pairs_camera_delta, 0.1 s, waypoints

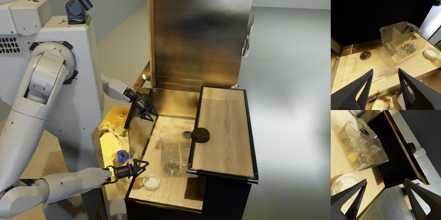R -104 289 1294, 92 -16 36, 25 -47 -84, 89. L -69 49 1612, 75 66 -7, -50 49 -71, 60. Camera 1135, 0 -83 -56

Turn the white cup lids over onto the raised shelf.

R: position x=-14 y=+13 z=+5 rotation rx=+9.2 ry=-3.0 rz=+3.3 grip=+1 | L: position x=+0 y=-1 z=+0 rotation rx=+0.1 ry=-0.7 rz=+0.5 grip=-1
